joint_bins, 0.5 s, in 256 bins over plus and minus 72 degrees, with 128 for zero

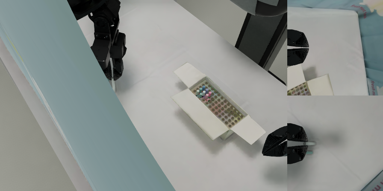R joints -79 -41 96 -95 -113 63 -35, 402 -154 74, 8 7 -99, 64 -77 0, 7. L joints 35 7 21 -156 -30 69 -62, 284 311 149, 61 -22 -76, -34 -94 0, 0. Camera 703 335 894, -34 -39 -85, -75 66 0

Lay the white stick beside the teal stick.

136 116 130 115 138 122 130 2 128 128 128 128 128 128 128 0
